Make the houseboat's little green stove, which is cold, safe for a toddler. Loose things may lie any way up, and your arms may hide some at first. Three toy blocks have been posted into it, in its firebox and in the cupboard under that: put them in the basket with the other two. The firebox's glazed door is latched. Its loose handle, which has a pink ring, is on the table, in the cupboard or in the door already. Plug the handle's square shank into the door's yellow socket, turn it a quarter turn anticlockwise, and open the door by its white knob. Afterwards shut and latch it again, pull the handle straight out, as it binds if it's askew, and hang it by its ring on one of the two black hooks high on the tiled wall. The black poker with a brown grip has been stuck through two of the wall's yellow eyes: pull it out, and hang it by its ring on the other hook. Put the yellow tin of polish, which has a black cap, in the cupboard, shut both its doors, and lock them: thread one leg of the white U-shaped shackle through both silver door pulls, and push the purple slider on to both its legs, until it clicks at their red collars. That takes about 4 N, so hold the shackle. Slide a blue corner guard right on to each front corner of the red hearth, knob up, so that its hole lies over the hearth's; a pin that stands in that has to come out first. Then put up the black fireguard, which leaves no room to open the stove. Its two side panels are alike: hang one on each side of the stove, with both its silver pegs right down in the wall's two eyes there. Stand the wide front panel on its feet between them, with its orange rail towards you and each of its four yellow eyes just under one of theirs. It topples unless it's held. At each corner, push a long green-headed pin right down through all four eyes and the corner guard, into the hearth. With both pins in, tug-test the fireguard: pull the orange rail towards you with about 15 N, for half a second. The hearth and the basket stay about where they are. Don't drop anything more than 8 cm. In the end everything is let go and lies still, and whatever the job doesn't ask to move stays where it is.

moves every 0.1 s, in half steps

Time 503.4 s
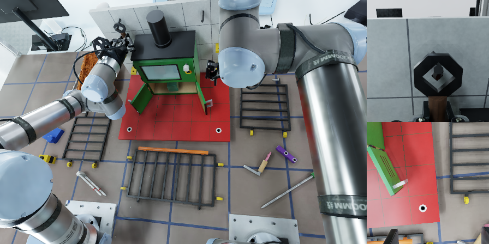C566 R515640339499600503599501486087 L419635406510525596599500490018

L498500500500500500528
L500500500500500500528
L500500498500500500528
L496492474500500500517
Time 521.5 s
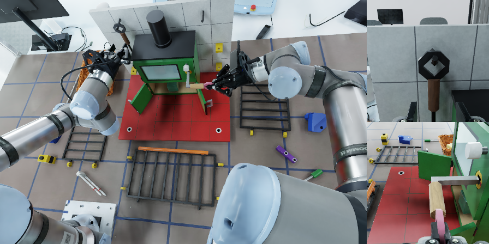C566 R497661354414551508508498600006 L417630389510525596599500490046

R500500508
R500500506
R500500506
R500500506
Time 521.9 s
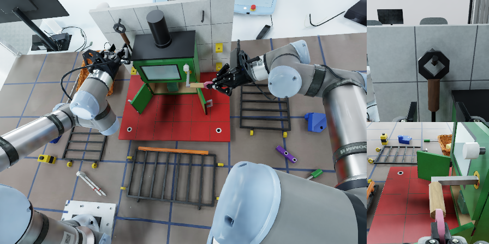C566 R497661355414551508508498600006 L417630389510525596599500490046

R499500508
R498500506
R498500504
hold
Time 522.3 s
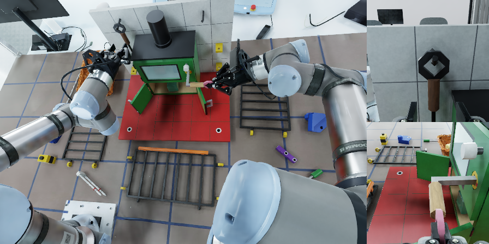C566 R497661356414551508508498600006 L417630389510525596599500490046

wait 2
R500500504
R500500506
R501500510
R503500514
R503500520
R504500526
